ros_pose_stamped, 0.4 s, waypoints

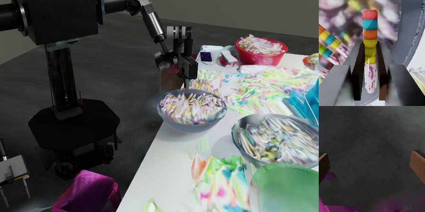R 701 -462 -58, 74 1 -67, 0 -100 -2, 74. L 590 439 134, 0 0 -100, -98 21 0, 9. Base. Camera 1751 -478 917, -72 46 -52, 54 84 0
right_pose: {position: {x: 0.7010, y: -0.4620, z: -0.0583}, orientation: {x: -0.915, y: 0.005, z: -0.404, w: 0.007}}
right_gripper: {position: 0.0740}
left_pose: {position: {x: 0.5895, y: 0.4386, z: 0.1342}, orientation: {x: 0.629, y: -0.777, z: -0.001, w: 0.002}}
left_gripper: {position: 0.0085}
base: {forward: 0.0000, left: 0.0000, turn_left: 0.000}

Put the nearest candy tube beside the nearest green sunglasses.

right_pose: {position: {x: 0.7010, y: -0.4621, z: -0.0581}, orientation: {x: -0.915, y: 0.005, z: -0.404, w: 0.007}}
left_pose: {position: {x: 0.5902, y: 0.4386, z: 0.1478}, orientation: {x: 0.629, y: -0.777, z: 0.000, w: 0.001}}
left_gripper: {position: 0.0000}
base: {forward: -0.0001, left: 0.0000, turn_left: 0.000}
